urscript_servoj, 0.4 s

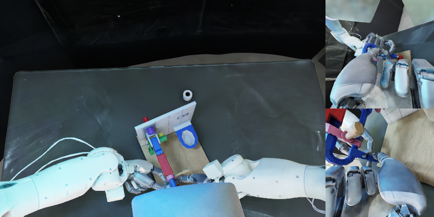R joints 74 -46 -30 103 103 -26 -36, 248 17 71, 41 88 -24, 90 -43 -3, 13, tips -38 -85 194, -36 -104 194, -20 -77 98, -1 -80 91, 17 -86 81. L joints 93 -53 -37 110 -21 15 -18, 240 38 103, -66 -71 -25, 41 -6 -91, 13, tips -42 87 192, -41 108 192, -20 75 101, 1 78 94, 18 84 83. Camera 176 51 1037, 33 -2 -94, -6 -100 0
servoj([1.2951, -0.7954, -0.5189, 1.8021, 1.8013, -0.4519, -0.6270]) # right
rq_move(220) # right
set_thumb([-0.038, -0.085, 0.194]) # right
set_index([-0.036, -0.104, 0.194]) # right
set_middle([-0.020, -0.077, 0.098]) # right
set_ring([-0.001, -0.080, 0.091]) # right
set_little([0.017, -0.086, 0.081]) # right
servoj([1.6248, -0.9260, -0.6457, 1.9285, -0.3747, 0.2584, -0.3084]) # left
rq_move(221) # left
set_thumb([-0.042, 0.087, 0.192]) # left
set_index([-0.041, 0.108, 0.192]) # left
set_middle([-0.020, 0.075, 0.101]) # left
set_ring([0.001, 0.078, 0.094]) # left
set_little([0.018, 0.084, 0.083]) # left

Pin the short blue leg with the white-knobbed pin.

servoj([1.2971, -0.7950, -0.5198, 1.8048, 1.8108, -0.4589, -0.6187]) # right
rq_move(176) # right
set_thumb([-0.039, -0.085, 0.195]) # right
servoj([1.6240, -0.9285, -0.6460, 1.9289, -0.3727, 0.2530, -0.3065]) # left
rq_move(178) # left
set_ring([0.000, 0.078, 0.094]) # left
